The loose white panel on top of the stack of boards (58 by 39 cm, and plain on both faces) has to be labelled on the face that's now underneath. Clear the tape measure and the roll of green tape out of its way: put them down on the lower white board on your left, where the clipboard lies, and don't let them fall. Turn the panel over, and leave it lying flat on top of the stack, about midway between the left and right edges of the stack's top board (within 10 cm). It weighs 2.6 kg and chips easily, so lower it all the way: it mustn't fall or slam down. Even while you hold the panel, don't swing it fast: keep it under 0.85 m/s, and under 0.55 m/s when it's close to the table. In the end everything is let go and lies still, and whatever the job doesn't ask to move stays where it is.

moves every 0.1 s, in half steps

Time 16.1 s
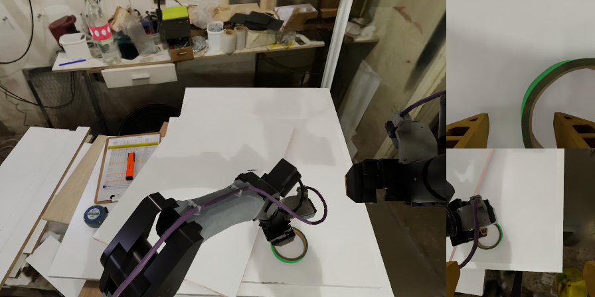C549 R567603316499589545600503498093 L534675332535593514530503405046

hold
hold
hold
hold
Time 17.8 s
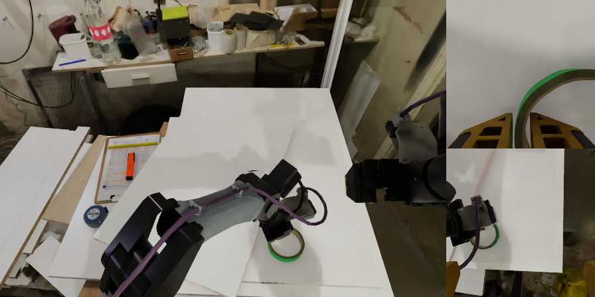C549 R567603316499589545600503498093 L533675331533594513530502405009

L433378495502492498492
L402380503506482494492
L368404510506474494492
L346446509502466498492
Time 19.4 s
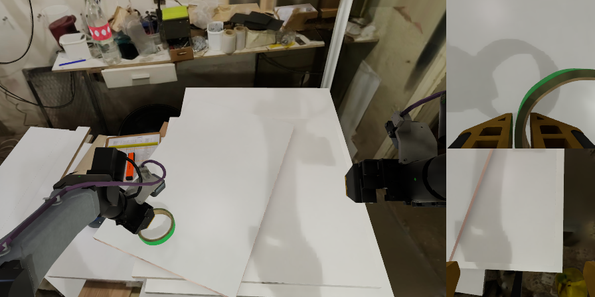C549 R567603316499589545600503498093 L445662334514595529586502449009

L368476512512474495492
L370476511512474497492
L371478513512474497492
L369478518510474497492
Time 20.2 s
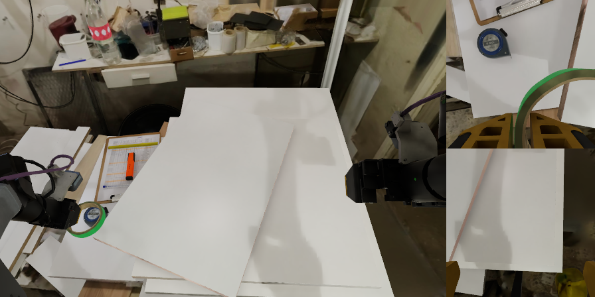C549 R567603316499589545600503498093 L399663336501594535599504486009

L367502516508472497492
L389540514508478497492
L405568519508482499492
L439596522510490501492
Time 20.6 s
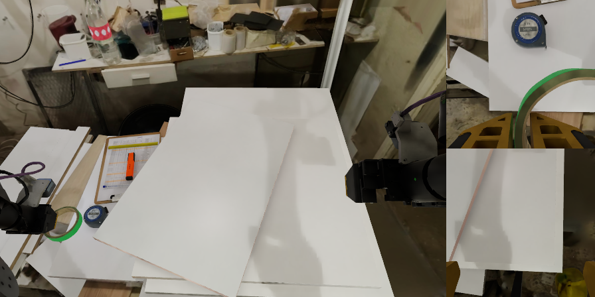C549 R567603316499589545600503498093 L383673335499595532600502499009

L462612525512494503492
L480622522514498503492
L483628519514498503492
L481622521516498505492
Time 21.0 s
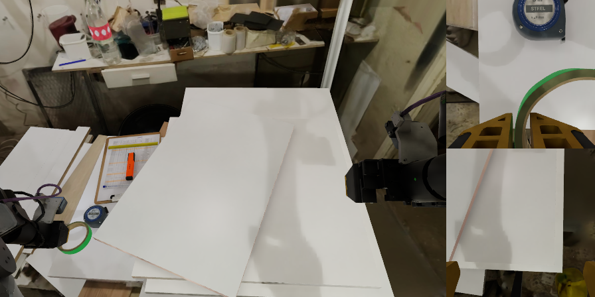C549 R567603316499589545600503498093 L382692334500595531600500500009

L480614526517498507492
L480594528517498507492
L478578528517498507492
L482552523516498505492
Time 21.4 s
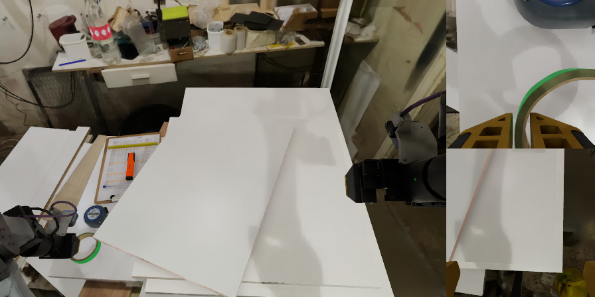C549 R567603316499589545600503498093 L382713335499595532600502500009

L483536521514498505492
L487526517512498503492
L489524515510498501492
L493518511508498499492
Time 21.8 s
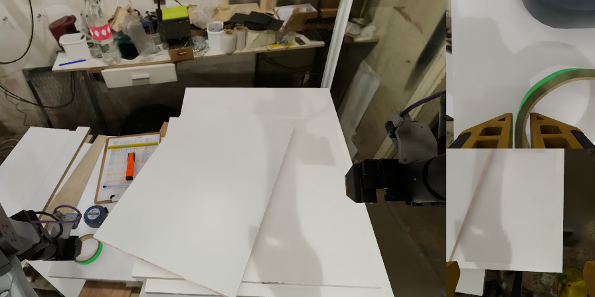C549 R567603316499589545600503498093 L381718336497594534600503500009

L493508509508498499492
L493500511508498499492
L493496511508498499492
L495498508508498497527
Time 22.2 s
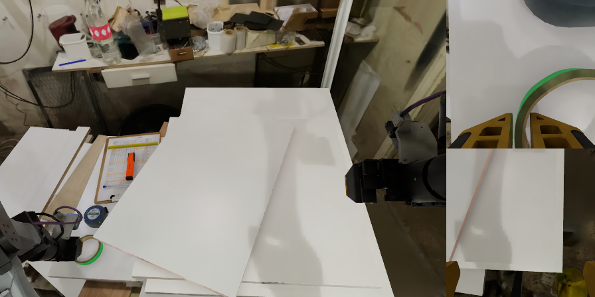C549 R567603316499589545600503498093 L380719336496594535600504500012

L495498508508498497527
L496498506506498498520
L496500502
hold
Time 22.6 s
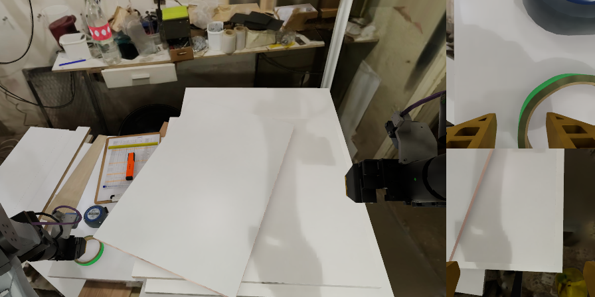C549 R567603316499589545600503498093 L380718337496593537600504500034

hold
hold
hold
hold
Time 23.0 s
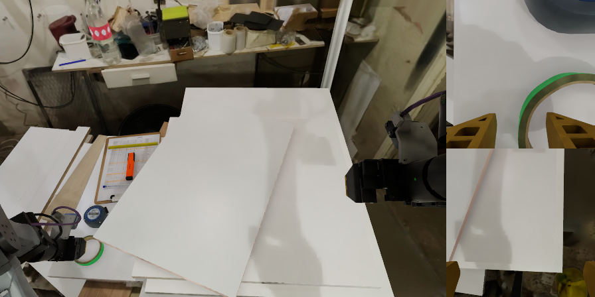C549 R567603316499589545600503498093 L380718337497593537600503501034

hold
R517510507505504512500 L500468502
R535522514508508524500 L500436502
R562540526515512541495 L502386500
R571548537522510555495 L502334504
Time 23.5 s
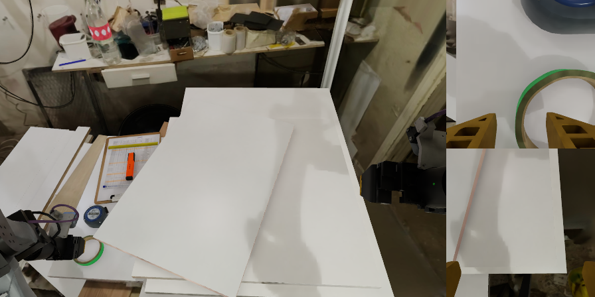C549 R576608316493588547598514487090 L380712337498593537600502501034

R574552551531508564493 L506296506
R573552561537506568500 L516290499
R571546563541506569494 L530298498
R573540563543508569500 L540302499494500494500
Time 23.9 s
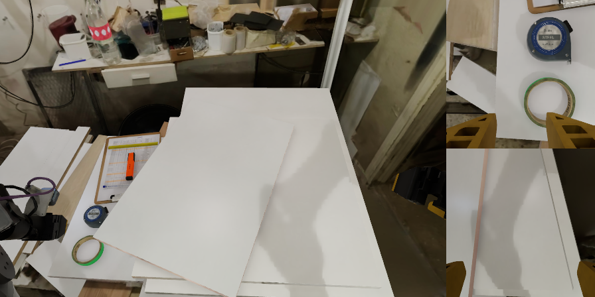C549 R591620322473577558585547477083 L378682340494591540600505503034

R575538561545508569494 L574322525495496488507
R576538557545510569500 L606342548497492484507
R578536552543514571494 L634394575499486480511
R580534550541516573500 L645434590498480478508
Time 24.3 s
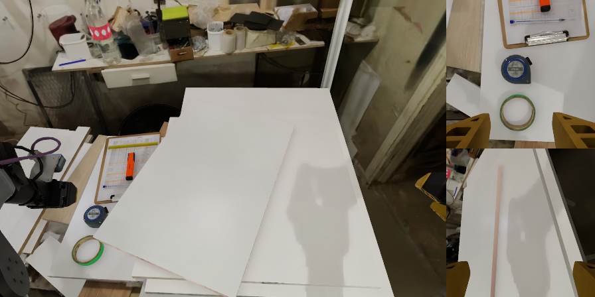C549 R605631329458556572563575479076 L394662352501591542600497503046

R584532548542518575494 L639460598500472478512
R588530548542520575500 L628474609503468480508
R594530547543522573494 L619490618503464482512
R596534547543522573500 L615498622505464484508
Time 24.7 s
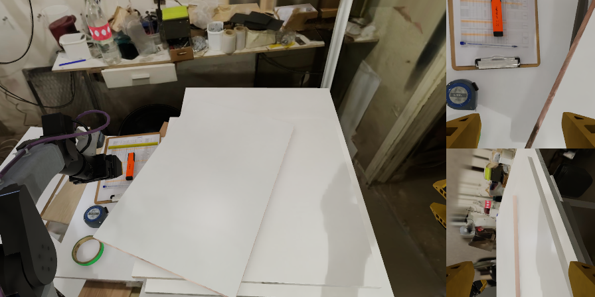C549 R618642337455529584531594484069 L419661369510590542598484512061

R579560538539516565500 L607502625509464485510
R564584531534512560500 L599502627513466489507
R542604523529506544500 L565522600514472495500
R519630511525502534500 L535544572512478499500
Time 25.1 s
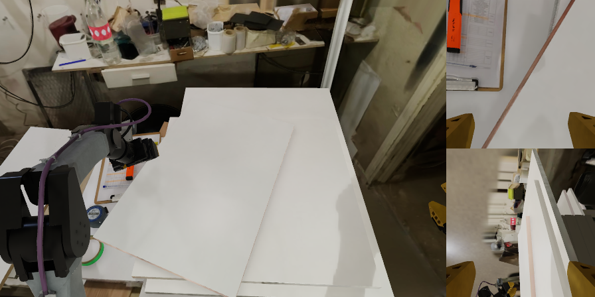C549 R626651343459512590510599492068 L437667384513589544595475521069

R496646500520500527500 L507548542508484503500
R475652490516498521500 L492544529509488507500
R467622484513496513500 L489526519509492509500
R465580483513494507500 L491512513507494510500
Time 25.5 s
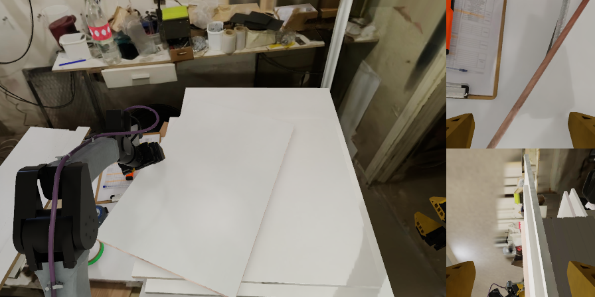C549 R627670343460504592498600495068 L438674387513588545593474525069

R471534486512494499500 L491500511507496510500
R481490491512494493500 L491498509505496510500
R488480495509494491500 L490500507505496510500
R488492495504494496500 L492500505503496510500
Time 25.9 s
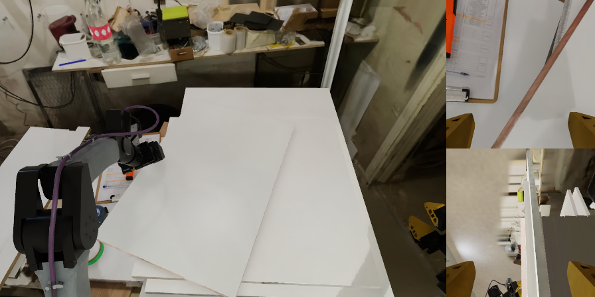C549 R625671343459500591499600500068 L438674389511588547593474525069

R490502495 L492502503503496508500
R492506495 L494500502
R492506495
R494506496
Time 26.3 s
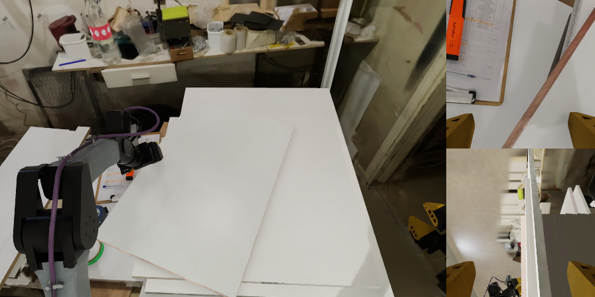C549 R624671342458500591500600501068 L436674389508587548594477527069

R496506498 L502496500
R496506498 L504496500
R498506498 L504498500
R500506498 L504496500
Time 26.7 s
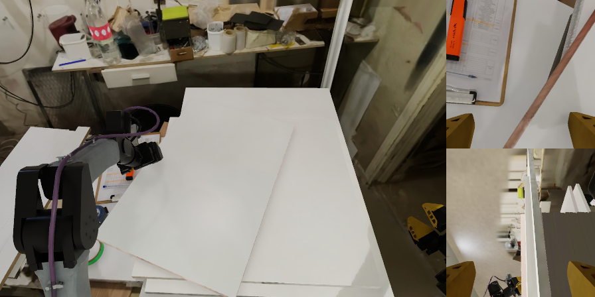C549 R624671342457500590500600500068 L436674389507587548594477527069

L504496500
L504496500
L504496500
L502496500
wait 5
L516498495500504500500
L531498488500508500500
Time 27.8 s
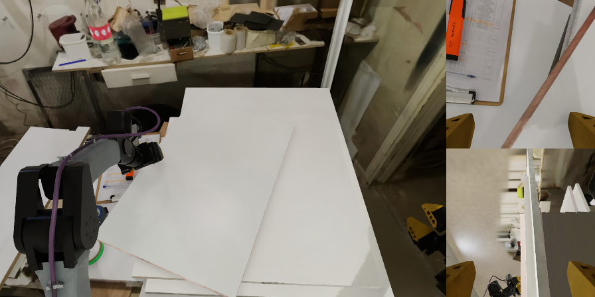C549 R624672342457500590500600500068 L437675389508588548594477527069

L545498483500510500500
L553494482500512500500
L554494476498514500500
L554494476498514500500
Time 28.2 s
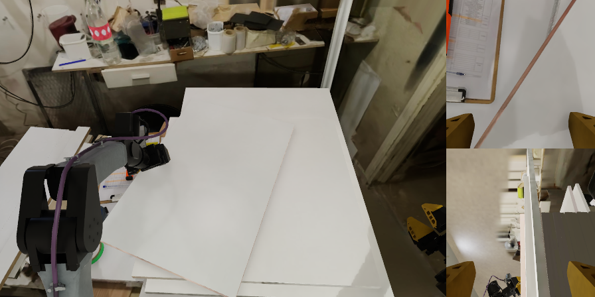C549 R624672342457500590500600500068 L441675388508587549595478524069

L564494469498518498500
L578494464496520498500
L591496459494524494500
L605496456491528491500
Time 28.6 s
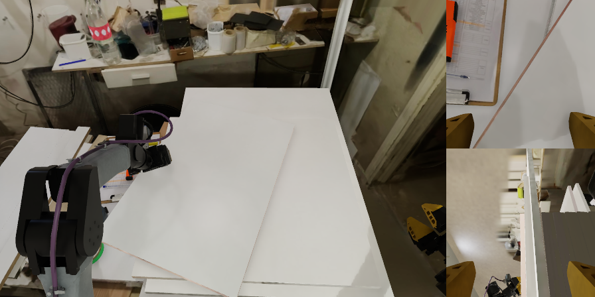C549 R624672342457500590500600500068 L442674387503586551596483523070

L615498452489530489500
L625500451489532485500
L633500448489534483500
L637500448489536481500
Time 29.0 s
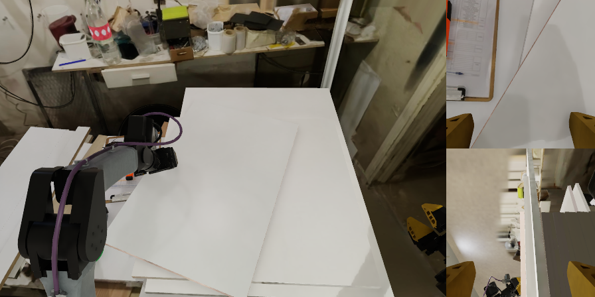C549 R624672342457500590499600500068 L447674385502586551597487519070

L641502448488536479500
L641502448488536479500
L640504446488538477500
L640504444486538477500
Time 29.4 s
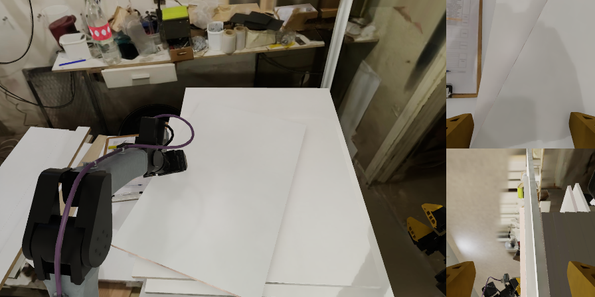C549 R624672342457500590499600500068 L455673383503586551598488514070

L642504444486538475500
L642506442486538475500
L644506439486538475500
L644506437486538475500
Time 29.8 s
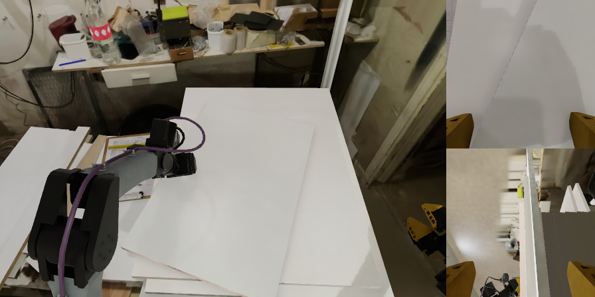C549 R624672342457500590499600500068 L462673381505586551599489508071

L644504437484538475500
L644504437484538475500
L644504435484538475500
L642504436484538475500
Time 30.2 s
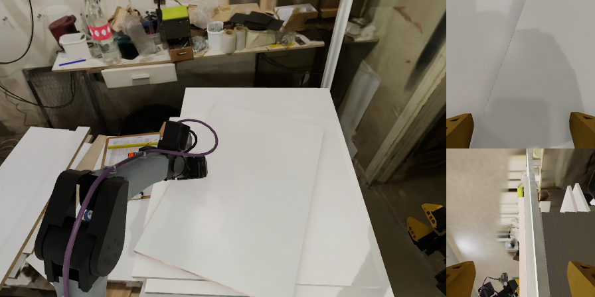C549 R624672342457500590499600500068 L471673379509586550599489502071

L640506434484538475500
L638506434484536475500
L620506439484534475500
L604506444484530477500
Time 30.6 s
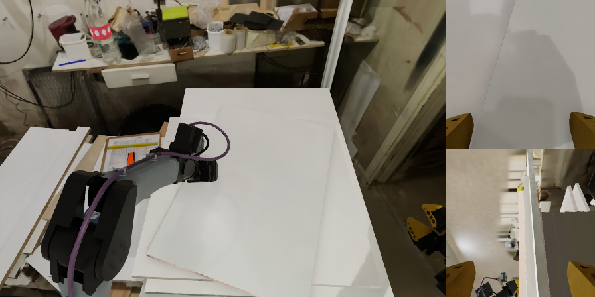C549 R624672342457500590499600500068 L479673376512586549599488496071

L569504457484524477500
L544504467484518479500
L530502472484516479500
L530502472486516479500
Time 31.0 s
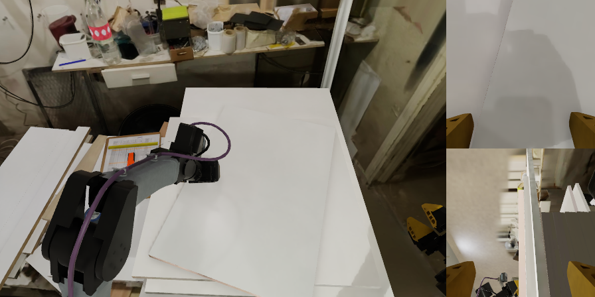C549 R624672342457500590499600500068 L480673376515586548599486495071

L522502476487514481500
L513502479487512485500
L507502481489512487500
L503502484489510489500
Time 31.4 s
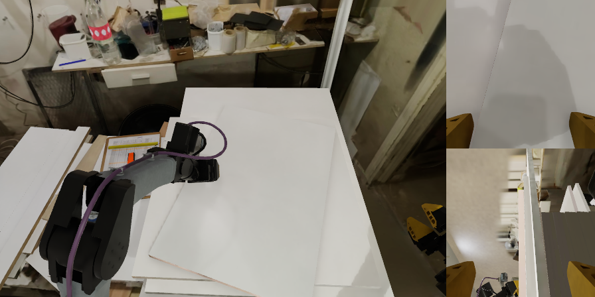C549 R624672342457500590499600500068 L480673376519586547598481494071

L497502486489508491500
L493502488491506493500
L493502488492506495500
L489500491492506495500
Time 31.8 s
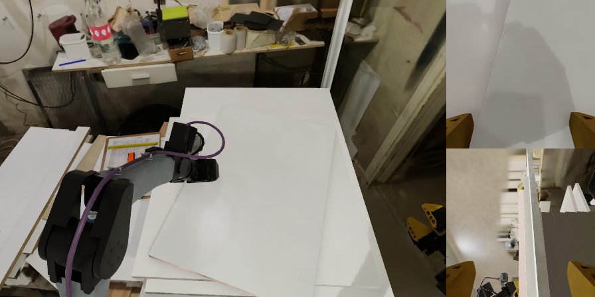C549 R624672342457500590499600500068 L480673375522587545598479493071

L491500491494506496500
L492498495494506496500
L494498496496506498500
L496498496496506498500
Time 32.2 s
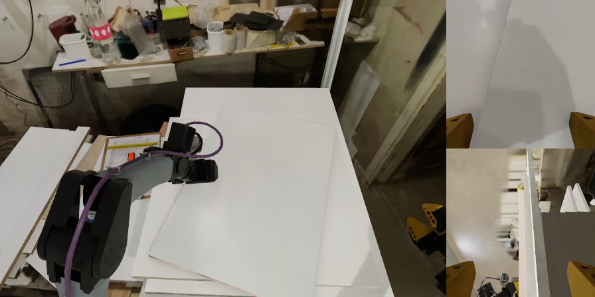C549 R624672342457500590500600500068 L479674375522587543597478494071

L494496498
L494496498
L496494500
L498494502
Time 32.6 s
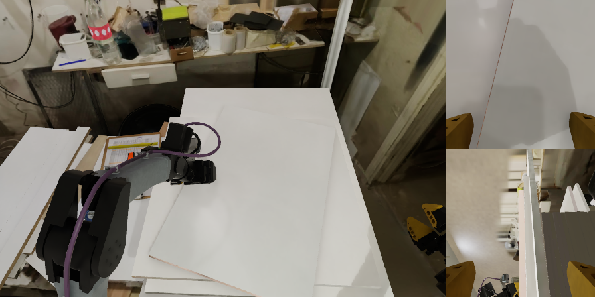C549 R624672342457500590500600500068 L478674374523588541597478493071

L502492506
L502492506
L502494506
hold
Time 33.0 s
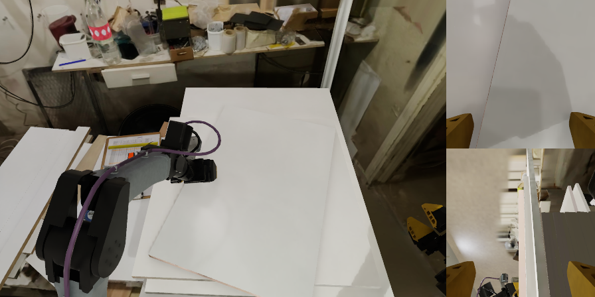C549 R624672342457500590500600500068 L479673374524588542597477491071

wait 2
L516500495502502500500
L529500490502504500500
L543500485500508500500
L551500482500508500500
L559500478500510500500
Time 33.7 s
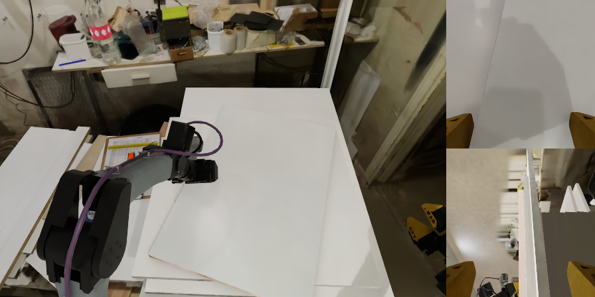C549 R624672342457500590500600500068 L480673374523588542597479491071

L574500473500514498500
L588498468500518496500
L602498463497520492500
L615496458497524488500
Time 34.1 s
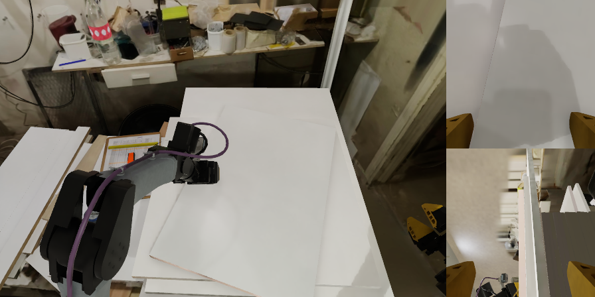C549 R624672342457500590500600500068 L480673374518588543598485491071

L625496453497528484500
L633496450495530484500
L637498448495530482500
L637498448495530482500
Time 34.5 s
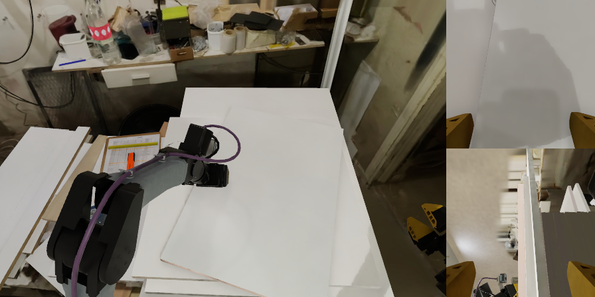C549 R624672342457500590500600500068 L488673371518589543598487486071

L633498450495530480500
L631498450493528480500
L629498453493528480500
L631500452495528480500
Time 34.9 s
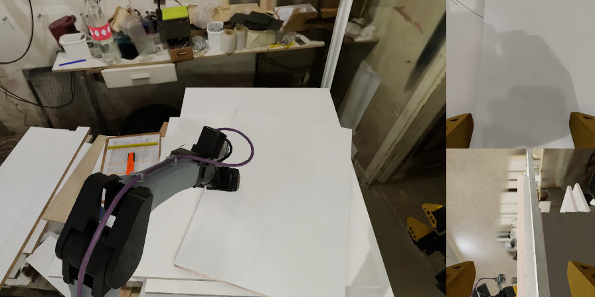C549 R624672342457500590500600500068 L495673368520589541597487480071

L633500452495528480500
L635500452494528478500
L635500452494528478500
L637500450494530478500
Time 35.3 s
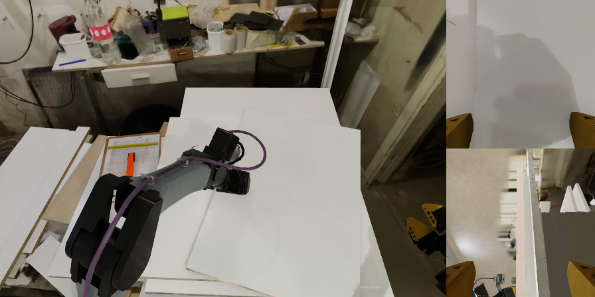C549 R624672342457500590500600500068 L502673366522589539596488475071

L637500448494530478500
L637500448494530478500
L636500446492530478500
L636500444492530478500
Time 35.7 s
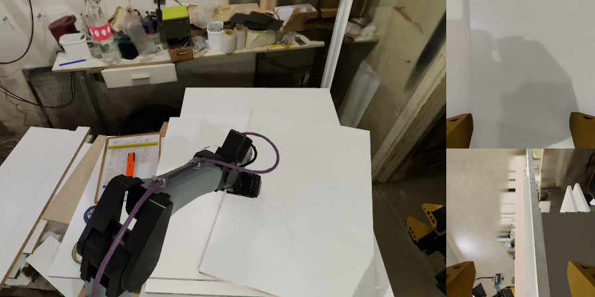C549 R624672342457500590500600500068 L510673364523590538595488470071

L636500442492530478500
L636500442494530478500
L638500440494530478500
L638502440492530478500
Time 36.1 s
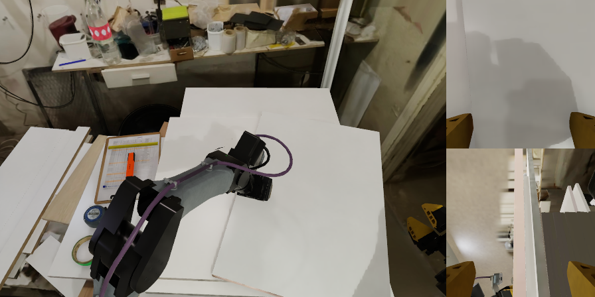C549 R624672342457500590500600500068 L517673362525590536593488465071

L638502438492530478500
L622502443492528478500
L604502446492526478500
L568500465492520478500
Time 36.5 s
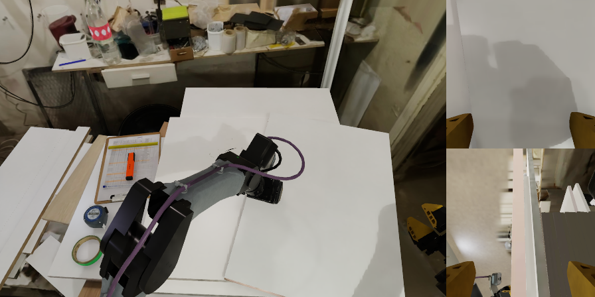C549 R624672342457500590500600500068 L523672360527590535592487462071

L535496483494514478500
L510492497494510478500
L485490511495508480500
L466486523499502486500
